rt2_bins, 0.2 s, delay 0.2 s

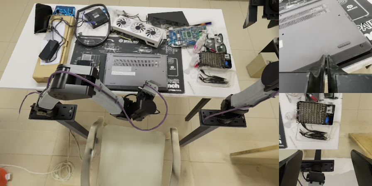R 276 -443 314, 47 -1 -88, 2 -100 2, 87. L 135 -54 38, 93 -33 -15, -35 -93 -13, 3. Camera -240 -13 773, 42 1 -91, 4 -100 1

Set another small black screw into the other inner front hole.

0 128 128 128 128 128 128 0 128 128 129 125 128 129 204
